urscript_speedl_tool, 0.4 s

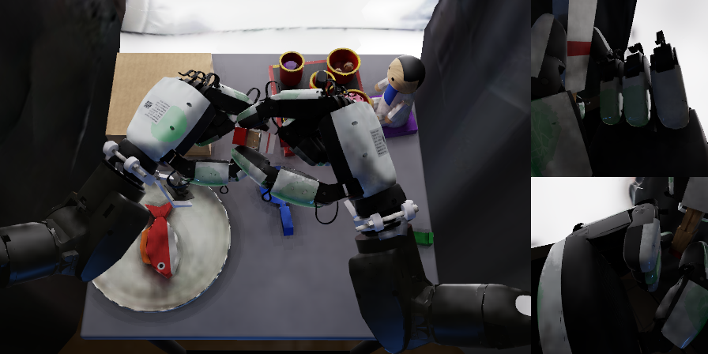R -19 462 254, -91 -41 -3, -17 45 -87, 15, tips 37 90 72, 38 50 77, 11 74 12, 24 73 -4, 37 72 -19. L -4 551 297, 99 3 -15, 15 -47 87, 23, tips 50 -98 59, 49 -50 63, 29 -76 1, 46 -71 -7, 57 -73 -27. Camera 702, 0 91 41, 100 0 0

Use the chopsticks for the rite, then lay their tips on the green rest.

speedl(in_tool([-0.112, 0.001, 0.077, 0.00, 0.00, 0.00]), a=5) # right
rq_move(255) # right
set_thumb([0.000, 0.000, 0.000]) # right
set_index([0.000, 0.000, 0.000]) # right
set_middle([0.000, 0.000, 0.000]) # right
set_ring([0.000, 0.000, 0.000]) # right
set_little([0.000, 0.000, 0.000]) # right
speedl(in_tool([0.001, 0.000, 0.000, 0.00, 0.00, 0.00]), a=5) # left
rq_move(242) # left
set_thumb([0.000, 0.000, 0.000]) # left
set_index([0.000, 0.000, 0.000]) # left
set_middle([0.000, 0.000, 0.000]) # left
set_ring([0.000, 0.000, 0.000]) # left
set_little([0.000, 0.000, 0.000]) # left
